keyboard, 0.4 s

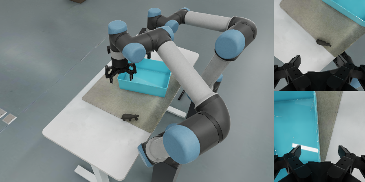R 92 933 1141, -3 100 -8, 31 9 95, 85. L -75 769 741, 1 100 -4, 97 0 24, 85. Camera 1073, 0 75 66, 100 0 0

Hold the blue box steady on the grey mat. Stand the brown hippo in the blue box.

R> a1 f3 s2 q1
